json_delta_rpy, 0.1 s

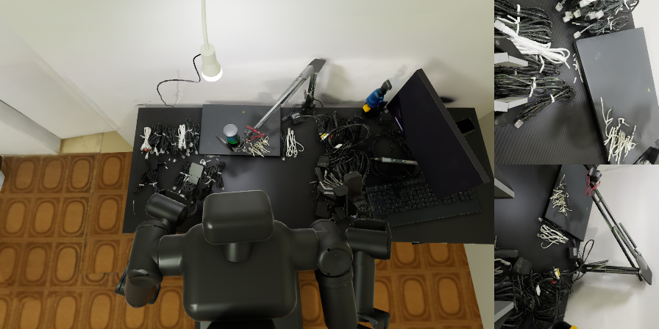R 256 -335 257, 79 20 -58, 26 -97 1, 107. L 306 149 83, 52 -23 -82, -40 -92 0, 40. Camera -32 -32 1389, 29 0 -96, -4 -100 -1

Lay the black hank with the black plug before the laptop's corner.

{"left": {"position": {"x": 2.1, "y": -1.9, "z": -5.5}}}
